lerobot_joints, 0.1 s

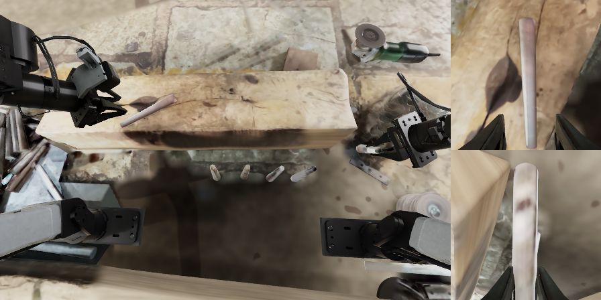R joints -21 84 43 -54 -19 42, 201 -330 41, 3 34 -94, -90 -40 -17, 17. L joints 11 79 46 -43 32 66, 268 270 92, 28 -49 -82, -86 -51 1, 37. Camera 47 2 533, 27 3 -96, 4 -100 -2
{"right_j1.pos": -21.3, "right_j2.pos": 84.3, "right_j3.pos": 42.6, "right_j4.pos": -53.6, "right_j5.pos": -18.9, "right_j6.pos": 42.3, "right_grip.pos": 17, "left_j1.pos": 10.7, "left_j2.pos": 79.5, "left_j3.pos": 45.6, "left_j4.pos": -43.4, "left_j5.pos": 32.3, "left_j6.pos": 65.9, "left_grip.pos": 38}

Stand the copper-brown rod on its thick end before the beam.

{"right_j1.pos": -23.3, "right_j2.pos": 90.4, "right_j3.pos": 40.2, "right_j4.pos": -56.6, "right_j5.pos": -28.0, "right_j6.pos": 45.5, "right_grip.pos": 0, "left_j1.pos": 10.7, "left_j2.pos": 79.5, "left_j3.pos": 45.6, "left_j4.pos": -43.4, "left_j5.pos": 32.3, "left_j6.pos": 65.9, "left_grip.pos": 37}
